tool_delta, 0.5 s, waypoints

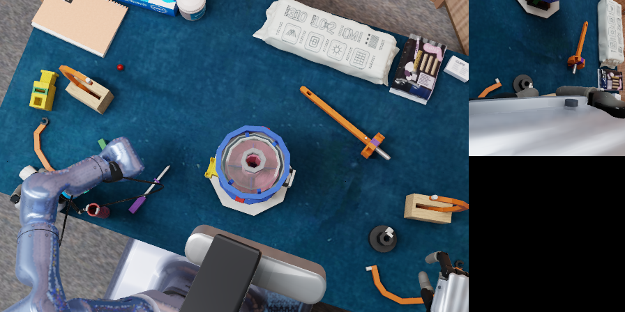R 373 1079 -39, -34 77 54, 29 -46 84, 20, tips -23 86 132, -28 124 131, -29 84 76, -47 87 73, -63 88 64. L -496 1325 163, -49 50 71, -78 10 -61, 48, tips 33 75 136, 38 141 133, 36 85 76, 53 87 71, 71 91 66. Camera 1363, 0 99 17, 100 0 0

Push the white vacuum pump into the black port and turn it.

R500500500500500500507t500501500i500499500 L509502518500500500507t500500500i500500500
